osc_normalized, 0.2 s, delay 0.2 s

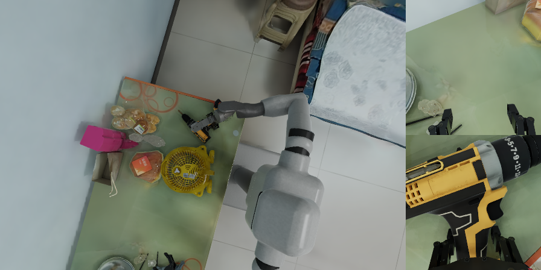R 319 -266 30, 19 12 -97, 68 -73 4, 49. L 368 433 194, 76 -29 -57, -38 -92 -4, 72. Camera 315 -116 1396, 2 -6 -100, -96 -27 0

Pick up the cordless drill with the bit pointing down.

[0.005, 0.000, 0.058, 0.019, -0.017, -0.010, 0.84, 0.000, 0.000, 0.000, 0.000, 0.000, 0.000, -1.00]
